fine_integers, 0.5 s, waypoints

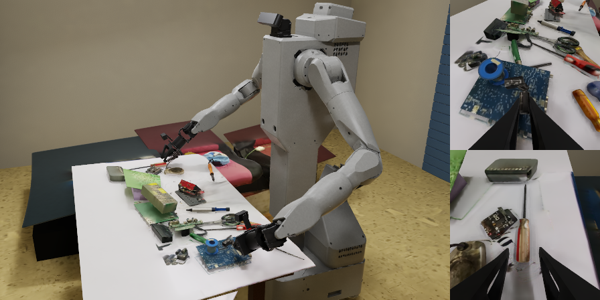R 522 -464 45, 74 3 -67, 4 -100 0, 49. L 484 477 58, 26 -78 -56, -94 -33 2, 15. Camera 991 1686 888, -33 -88 -34, -93 36 0
52164,-46428,4489,-28534,-556,-12709,4881,48402,47712,5839,19425,-13613,10067,1528

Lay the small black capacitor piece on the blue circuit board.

53587,-46111,1729,-28578,-467,-12753,1392,48430,47486,3540,19436,-13534,9984,3482
